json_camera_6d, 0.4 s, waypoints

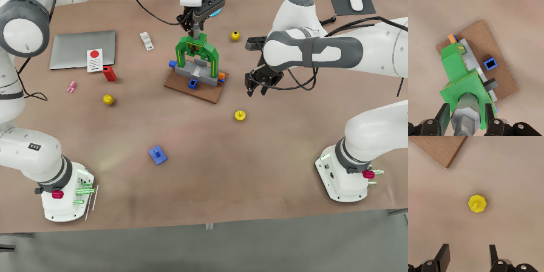R 192 -159 1005, -16 55 82, 94 -17 30, 50. L -30 -388 1013, 2 42 91, -77 58 -26, 44. Camera 1057, -1 -41 -91
{"right": {"position": [0.192, -0.159, 1.005], "rotation": [-0.298, -0.821, 0.487, 0.940, -0.165, 0.297], "gripper": 0.050}, "left": {"position": [-0.030, -0.388, 1.013], "rotation": [0.633, 0.696, -0.338, -0.774, 0.579, -0.257], "gripper": 0.044}}

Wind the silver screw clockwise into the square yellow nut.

{"right": {"position": [0.192, -0.159, 1.005], "rotation": [-0.299, -0.821, 0.487, 0.940, -0.166, 0.297], "gripper": 0.050}, "left": {"position": [-0.028, -0.389, 1.012], "rotation": [0.998, 0.038, -0.041, -0.052, 0.908, -0.415], "gripper": 0.045}}
